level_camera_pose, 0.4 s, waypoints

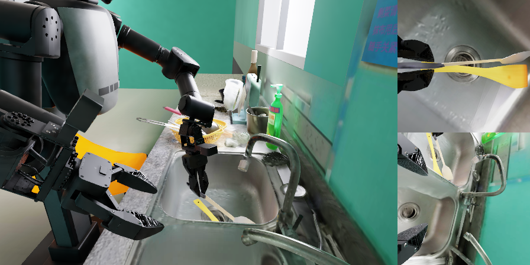R -66 294 342, 77 59 23, 27 2 -96, 92. L 8 572 757, 17 96 -23, -81 0 -58, 14. Camera 625, 0 38 92, 100 0 0
R484573335577559523527502404092 L502643439517596477419500442014

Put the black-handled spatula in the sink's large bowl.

L502643439517596477419500442040
